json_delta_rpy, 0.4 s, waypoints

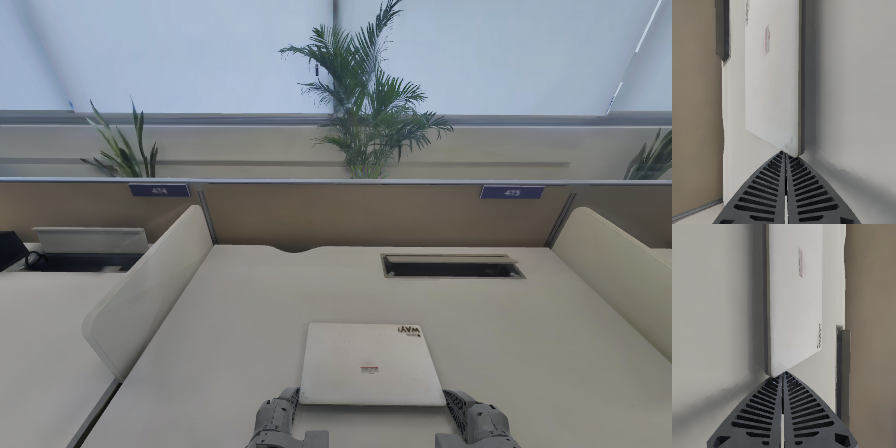R 360 -224 31, 81 4 -58, 58 -1 81, 0. L 364 119 31, 81 -6 -58, -59 0 -81, 0. Base. Camera 48 24 670, 85 1 -53, 1 -100 0

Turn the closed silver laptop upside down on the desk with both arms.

{"right": {"position": {"x": -1.2, "y": 11.2, "z": 6.6}, "rotation": {"roll": 1.0, "pitch": -0.5, "yaw": 1.0}}, "left": {"position": {"x": -1.7, "y": -9.0, "z": 5.6}, "rotation": {"roll": -0.5, "pitch": 0.0, "yaw": -0.9}}}
